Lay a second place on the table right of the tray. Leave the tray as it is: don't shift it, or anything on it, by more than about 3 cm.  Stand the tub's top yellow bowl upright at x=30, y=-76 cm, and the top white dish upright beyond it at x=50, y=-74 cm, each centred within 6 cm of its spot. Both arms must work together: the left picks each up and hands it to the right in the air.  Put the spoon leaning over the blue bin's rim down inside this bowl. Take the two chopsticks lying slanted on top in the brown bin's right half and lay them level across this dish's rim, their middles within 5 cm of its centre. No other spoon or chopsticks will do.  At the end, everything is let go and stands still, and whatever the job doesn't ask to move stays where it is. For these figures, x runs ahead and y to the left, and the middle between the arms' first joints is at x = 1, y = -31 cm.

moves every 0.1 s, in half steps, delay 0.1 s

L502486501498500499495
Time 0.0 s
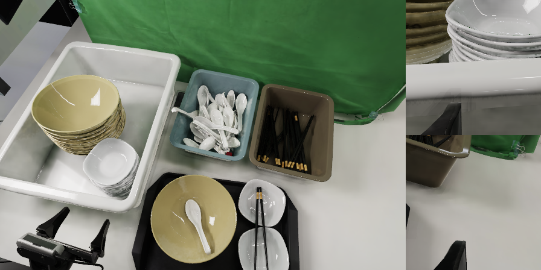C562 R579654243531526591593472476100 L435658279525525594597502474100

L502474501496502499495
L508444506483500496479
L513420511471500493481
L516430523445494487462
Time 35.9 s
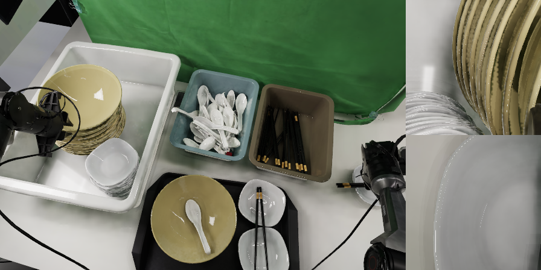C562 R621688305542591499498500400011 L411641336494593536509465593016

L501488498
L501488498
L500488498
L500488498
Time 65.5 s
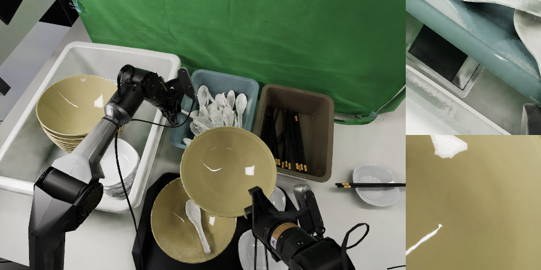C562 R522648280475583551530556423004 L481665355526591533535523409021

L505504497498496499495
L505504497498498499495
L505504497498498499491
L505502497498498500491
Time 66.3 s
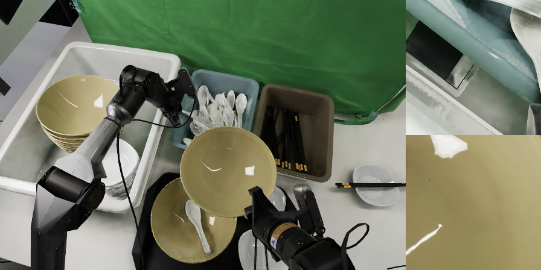C562 R522648280475583551530556423004 L482666355525591532538521410015

L506494499507500511500
L508492498508500516500
L508490498511500520500
L506486499512500522500
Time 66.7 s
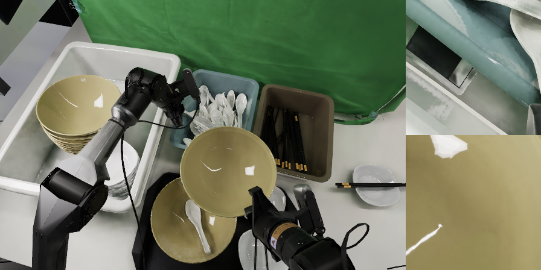C562 R522648280475583551530556423004 L483665354520592534536526410015

L501484498514498523500
L497476497516498523500
L494470493520498522500
L489454490519498516500
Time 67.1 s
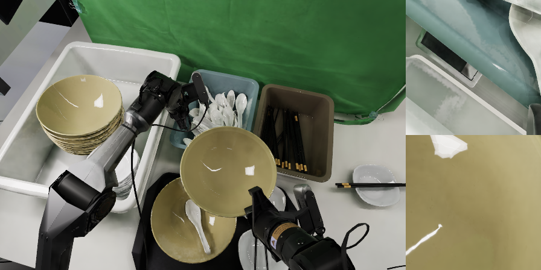C562 R522648280475583551530556423004 L484665353508591541531537412015

L490438492519498510500
L492418492520498499500
L493404487520498491500
L495388470515498469500
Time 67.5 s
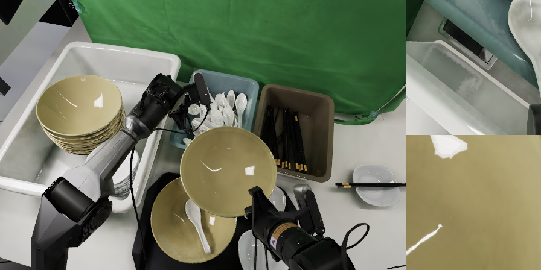C562 R522648280475583551530556423004 L483657351502588548530545416015

L495376456512498451500
L500370436506498436500
L498368428505496429500
L510388409505498437500
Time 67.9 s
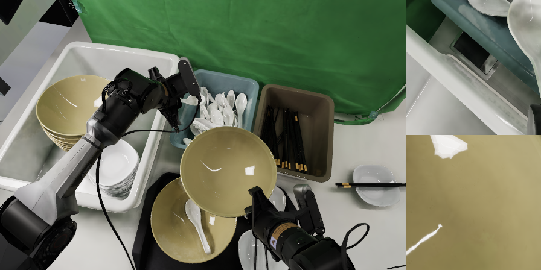C562 R522648280475583551530556423004 L483638343523582553542541419015

L522406393505502445500
L538438381505504462500
L550460372503506472500
L557478368503506481500
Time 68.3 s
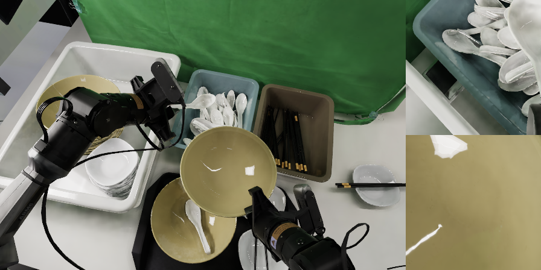C562 R522648280475583551530556423004 L487624325544572554552529419015

L553486369503506487500
L549496376504504491500
L546506383504504491500
L541536409502504493500
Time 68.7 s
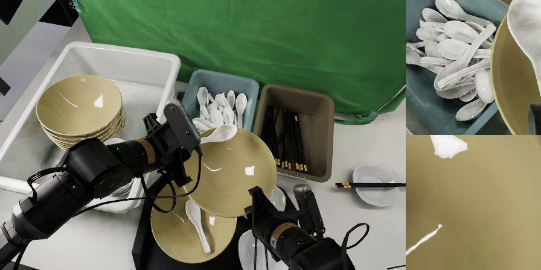C562 R522648280475583551530556423004 L496623302550570551550526417015

L532562432501506496500
L523578459500504500500
L518582475498504500500
L514558488
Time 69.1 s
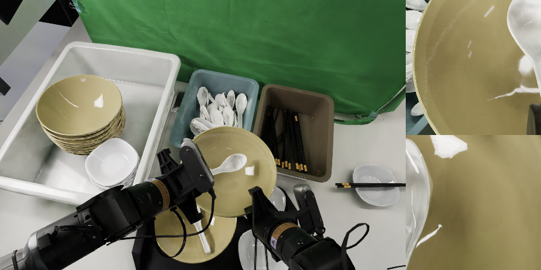C562 R522648280475583551530556423004 L501635290551571549548525416015

L510542498
L507522502
L507510502
L505502503
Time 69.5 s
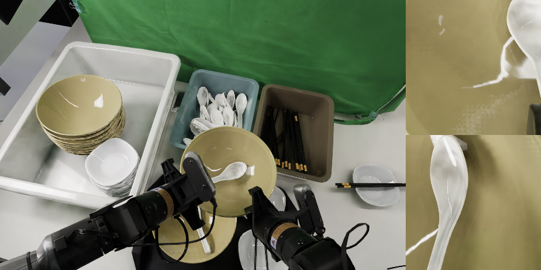C562 R522648280475583551530556423004 L502642289551571549547524415015

hold
hold
hold
hold
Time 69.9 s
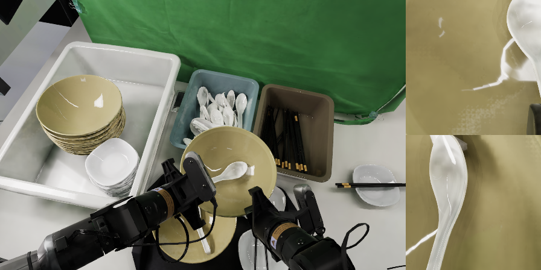C562 R522648280475583551530556423004 L502642289552570549547524415015

hold
hold
hold
hold
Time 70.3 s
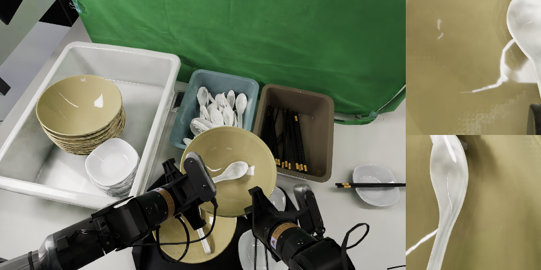C562 R522648280475583551530556423004 L502642289552570549547524415015

L500500500500502502517
L500500500500502500517
L500500500500500500510
hold
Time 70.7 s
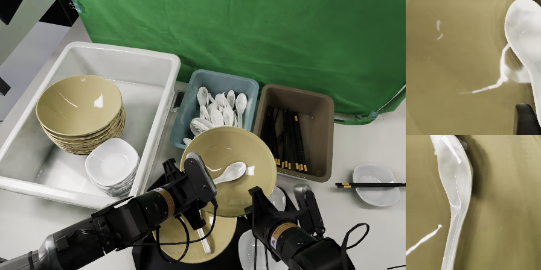C562 R522648280475583551530556423004 L502642289552570549546525415030

hold
hold
hold
hold
L495492497
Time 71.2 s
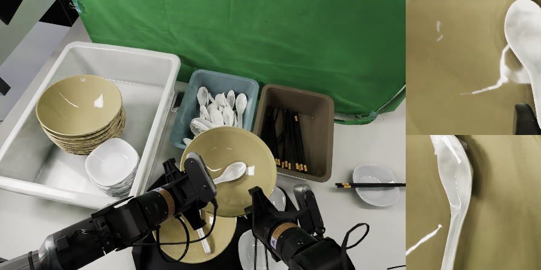C562 R522648280475583551530556423004 L503642289552570549546525415030

L490484492
R511500495500504500497 L477462483
R521500493500508500497 L465438476
R552500478500520500497 L440432474502492500500
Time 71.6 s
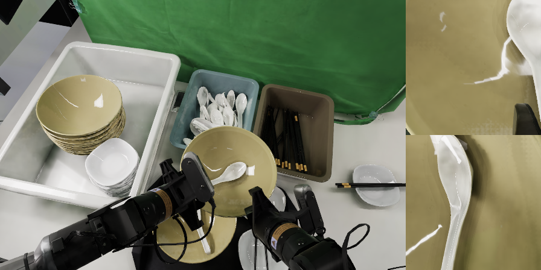C562 R522647279475582551530557423004 L500640288551571549548524415030

R580500467500530498497 L419440473502484500500
R614502454498542499497 L410458478502478500500
R634504443498550499497 L407472484502476500500
R646508434496554499497 L427484490500482502500
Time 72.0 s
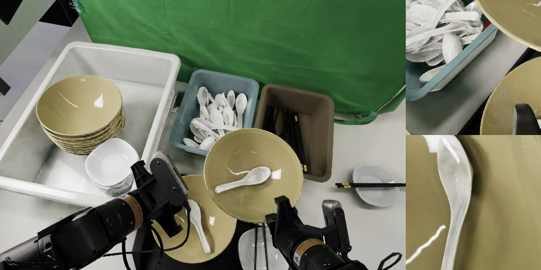C562 R535646274484581556516558420004 L489631285547570554555524420030

R647512429495556497497 L449490492500488502500
R644518424495556497497 L470494495500494502500
R641524421494556500497 L483496498
R635530416494554500497 L489496499
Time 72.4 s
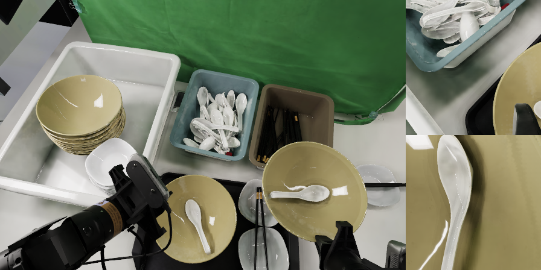C562 R559646263503581559491559419004 L482629284544570557560524424030

R631536413492552500497 L492496500
R621542409492550502497 L492496500
R616548406493550504497 L492496500
R604560414495544503497 L492496500
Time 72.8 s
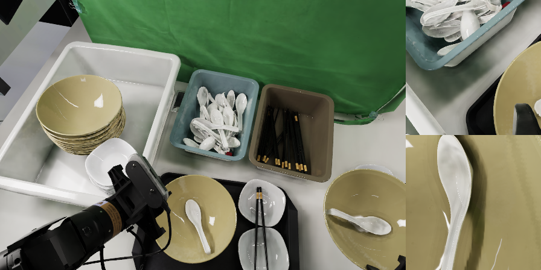C562 R582650249521582553465557426004 L482629284543570557560524424030

R592570423497540503497 L496498499
R564588451499526502497
R541604473500516502497
R518606491500508502497
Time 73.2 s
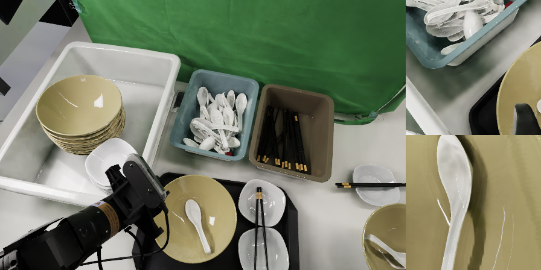C562 R596662237532583546450556434004 L481629284543570557560525424030

R508606498
R504578501
R502552501
R500528502
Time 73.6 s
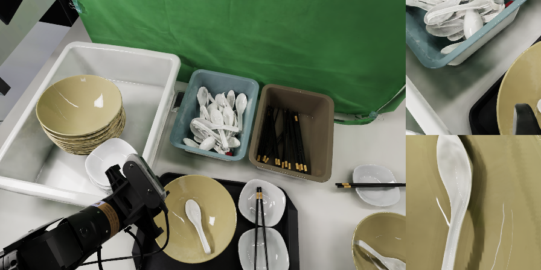C562 R597677236532583545449555434004 L481629284543570557560525424030

R500516502
R498512500501502504521
R496512499500502506521
R491516496498500507513
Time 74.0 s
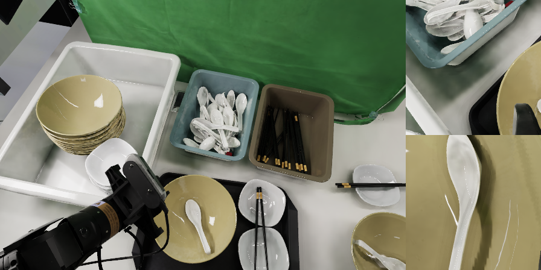C562 R599678237535581547450558436016 L481629284543570557560525424030

R486520493496500509500
R488518493496500509500
R488516493496500509500
R488512495498500507500
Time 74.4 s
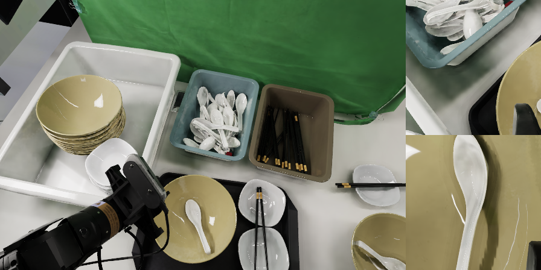C562 R599677238535581547450559437023 L481629284543570557560525424030

R485504491497498505500
R485494489
R481472480
R481450474
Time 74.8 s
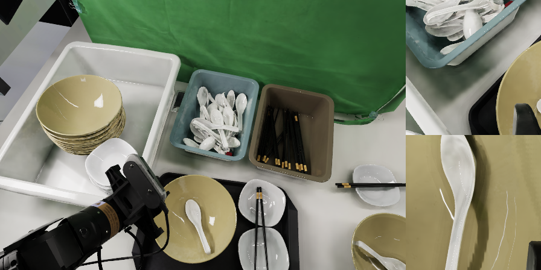C562 R597678236532583546448556436023 L481629284543570557560525424030

R483432473
R483426475
R487440483
R490456486
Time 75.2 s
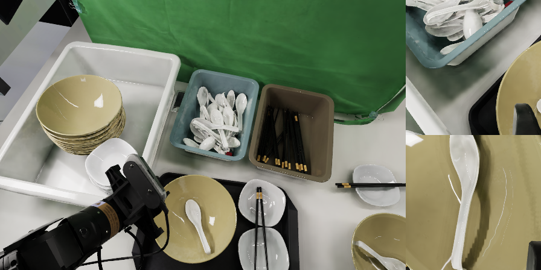C562 R594668233532582547448557436023 L481629284543570557560525424030

R496476491
R499486494
R501490498
R503492497
